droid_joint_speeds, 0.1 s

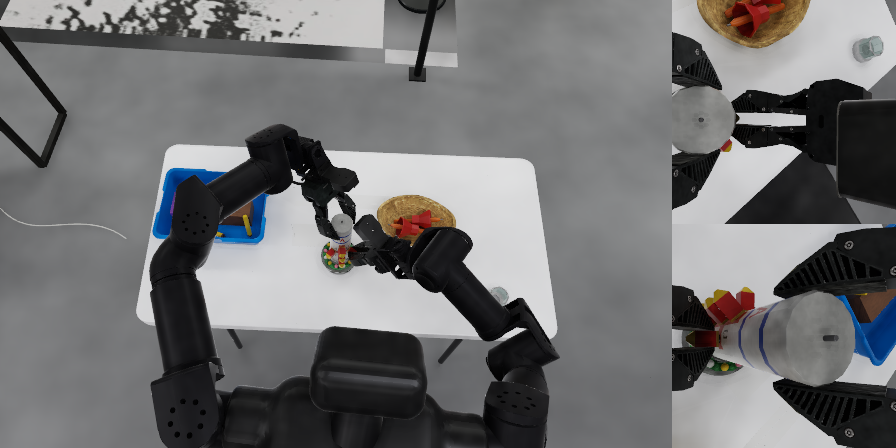R joints -37 -26 41 -114 -49 81 -1, 459 11 141, 32 47 -82, 83 -56 0, 16. L joints -98 25 -114 -62 42 -8 -76, 487 51 229, -28 -39 -88, -82 57 1, 56. Camera -26 35 1298, 44 3 -90, 9 -100 1

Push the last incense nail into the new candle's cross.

[-0.04, 0.09, 0.04, 0.08, 0.04, -0.01, -0.01, 0.96, -0.01, 0.02, 0.00, -0.03, 0.00, 0.00, 0.00, 0.60]
